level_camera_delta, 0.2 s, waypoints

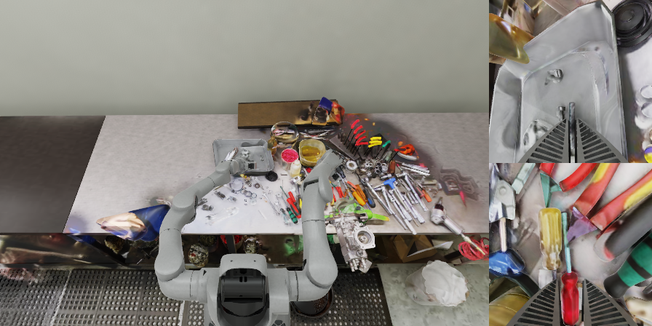R 397 1402 804, 0 95 31, -71 22 -67, 29. L 7 1400 880, 31 78 55, -1 58 -82, 7. Camera 1429, -1 84 53, 100 2 0

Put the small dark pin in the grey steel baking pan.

R500502499500500500501 L502500498500501500493
